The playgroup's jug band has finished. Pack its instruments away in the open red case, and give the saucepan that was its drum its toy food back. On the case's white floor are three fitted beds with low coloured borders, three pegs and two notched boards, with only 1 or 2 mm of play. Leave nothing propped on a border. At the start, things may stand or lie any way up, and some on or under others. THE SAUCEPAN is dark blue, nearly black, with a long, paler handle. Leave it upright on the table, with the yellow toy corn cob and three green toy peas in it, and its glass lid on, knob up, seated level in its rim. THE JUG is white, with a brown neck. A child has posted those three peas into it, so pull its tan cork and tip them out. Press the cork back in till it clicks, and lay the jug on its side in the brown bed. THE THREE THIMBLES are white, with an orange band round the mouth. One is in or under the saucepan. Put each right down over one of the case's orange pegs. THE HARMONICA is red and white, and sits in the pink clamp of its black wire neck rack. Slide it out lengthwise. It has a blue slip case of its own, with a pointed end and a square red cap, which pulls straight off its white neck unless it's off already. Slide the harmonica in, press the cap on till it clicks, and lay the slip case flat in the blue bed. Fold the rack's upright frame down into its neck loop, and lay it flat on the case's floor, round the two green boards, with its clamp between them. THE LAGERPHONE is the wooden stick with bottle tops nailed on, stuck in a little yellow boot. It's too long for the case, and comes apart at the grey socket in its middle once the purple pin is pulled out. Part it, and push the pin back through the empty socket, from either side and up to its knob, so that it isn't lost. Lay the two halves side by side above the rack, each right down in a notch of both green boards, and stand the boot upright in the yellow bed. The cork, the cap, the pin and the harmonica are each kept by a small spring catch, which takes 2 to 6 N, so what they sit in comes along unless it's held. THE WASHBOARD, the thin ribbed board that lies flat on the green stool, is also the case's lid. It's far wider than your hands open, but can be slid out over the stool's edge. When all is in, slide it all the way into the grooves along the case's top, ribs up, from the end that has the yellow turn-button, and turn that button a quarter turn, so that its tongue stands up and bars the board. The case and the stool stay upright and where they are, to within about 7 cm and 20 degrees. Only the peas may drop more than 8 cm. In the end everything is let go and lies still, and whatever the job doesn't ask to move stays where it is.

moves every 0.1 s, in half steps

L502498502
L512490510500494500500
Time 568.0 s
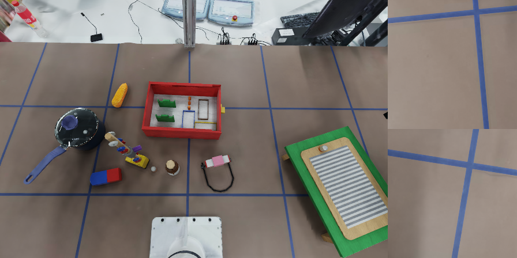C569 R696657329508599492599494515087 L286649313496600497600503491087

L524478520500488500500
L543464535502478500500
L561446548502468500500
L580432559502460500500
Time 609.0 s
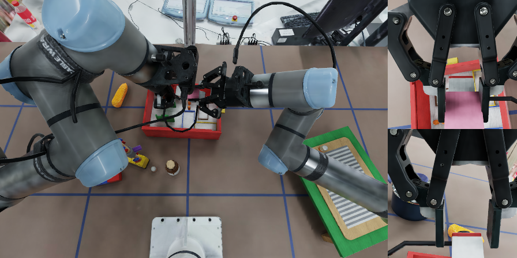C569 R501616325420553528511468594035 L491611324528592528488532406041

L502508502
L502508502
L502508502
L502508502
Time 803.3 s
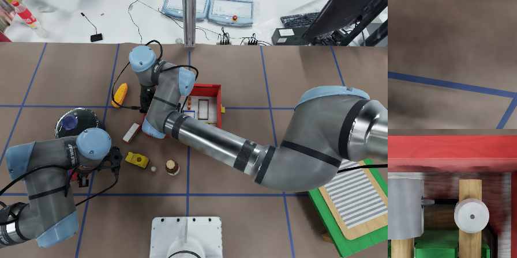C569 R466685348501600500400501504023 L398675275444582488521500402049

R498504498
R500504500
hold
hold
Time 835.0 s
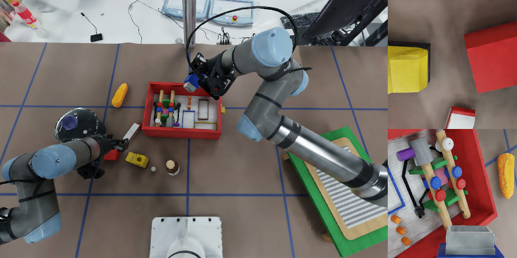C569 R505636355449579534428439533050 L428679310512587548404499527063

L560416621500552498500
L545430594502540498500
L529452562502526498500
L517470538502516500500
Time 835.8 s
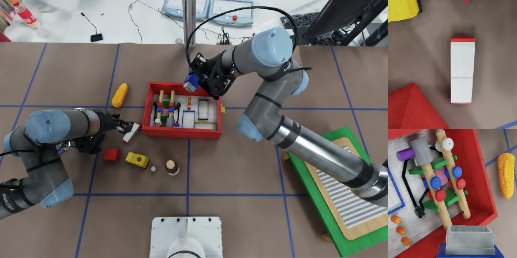C569 R505636355449579534428439533050 L436668325524587543412500548063

hold
hold
hold
hold
hold
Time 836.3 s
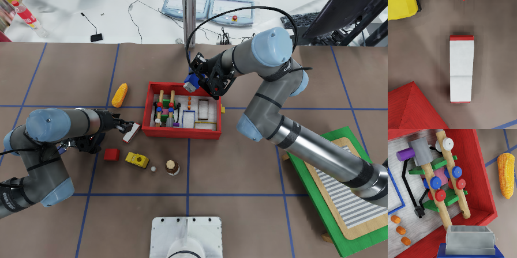C569 R504636355449579534428439533050 L436668326524587543413500548063

L495510493500500500479
L491518485500500500479
L488528480500500500479
L487534472
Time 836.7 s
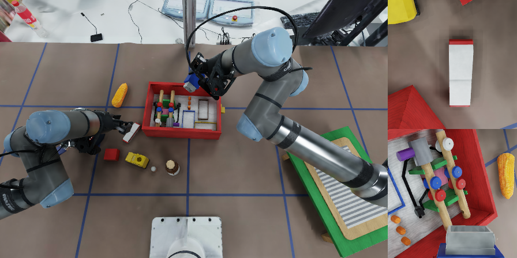C569 R504636355449579534428439533050 L435670325524587543413500548048

L487534474500500500487
L487534472
L485536470
L485536470
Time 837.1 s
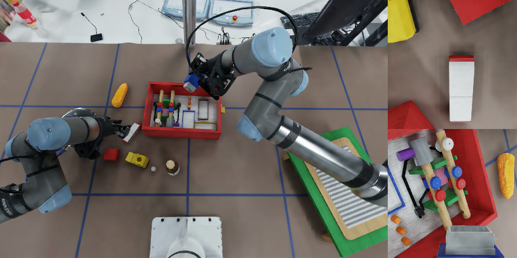C569 R504636355449579534428439533050 L433674322524587543413500548041

L484538468
L485534470
L485536470
L485536470
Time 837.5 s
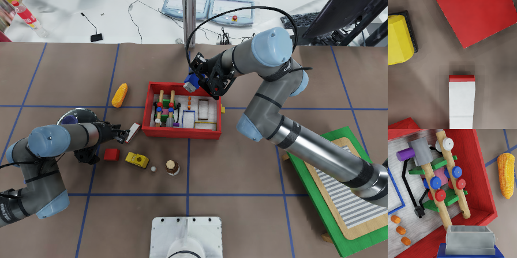C569 R504636355449579534428439533050 L431678318524587543413500548041

L485536470
L484538468
L485534472
L487536474
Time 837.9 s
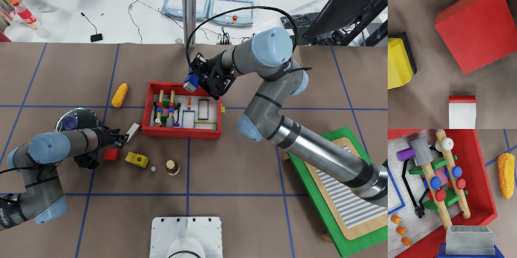C569 R504636355449579534428439533050 L430682315524587543413500548041

L488536476
L490536477
L490534479
L491532481
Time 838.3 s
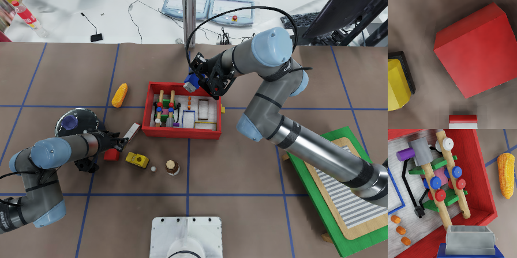C569 R504636355449579534428439533050 L428686313524587543413500548041

L494530489
L497528494
L500526498
L504524501
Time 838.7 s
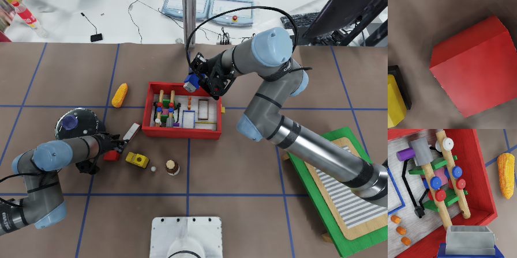C569 R504636355449579534428439533050 L427689312524587543412500548041

L507522503
L507520503
L505516503
L505514503
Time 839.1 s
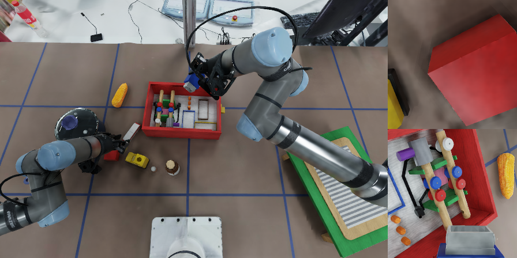C569 R504636355449579534428439533050 L428691313524587543412500548041

L505512503
L505512503
L505510503
L504510501
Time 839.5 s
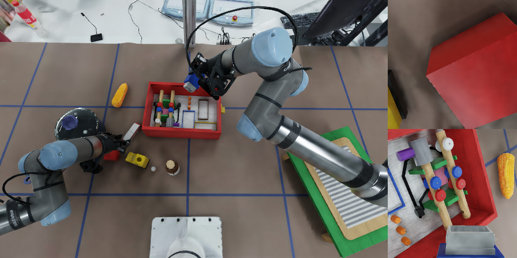C569 R504636355449579534428439533050 L428693313524587543412500548041

L504508501
L504508501
L504508501
L504508501
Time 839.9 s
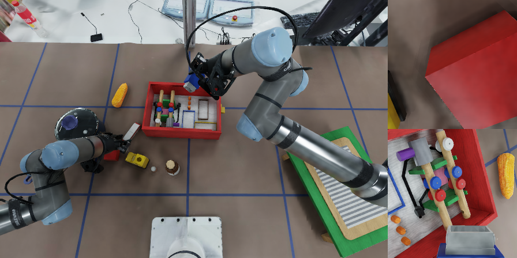C569 R504636355449579534428439533050 L428694314524587543412500548041

L504508501
L504508501
L505508503
L505508503
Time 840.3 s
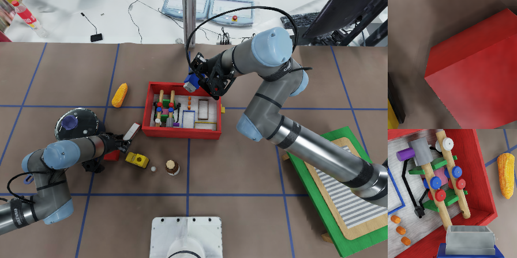C569 R504636355449579534428439533050 L429695314524587543412500548041

L505508503
L504506501
L502506502
L502504502
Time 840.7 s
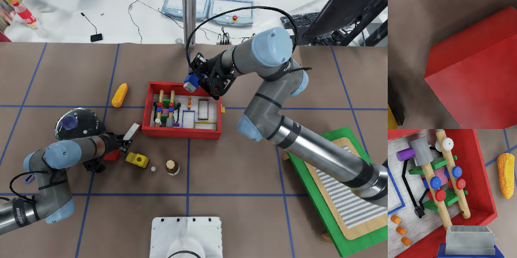C569 R504636355449579534428439533050 L429696315524587543412500548041

hold
hold
hold
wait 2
L500498500500500498460
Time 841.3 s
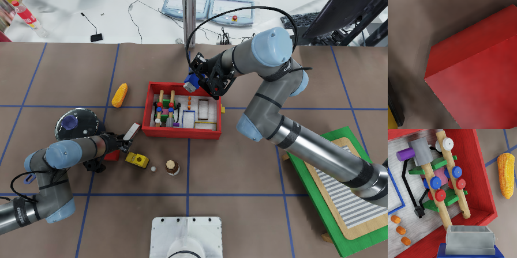C569 R504636355449579534428439533050 L429696315524587543413500548041

L500498498500500498460
L500498498500500498460
hold
L498500498500500500466
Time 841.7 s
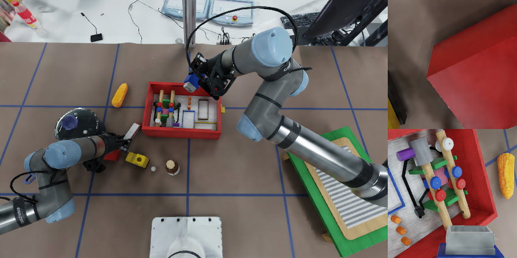C569 R504636355449579534428439533050 L430696314525587543413501549028

L498500500500500500471
L498500500500500502471
L500500500500500502471
L500488500
L500476500
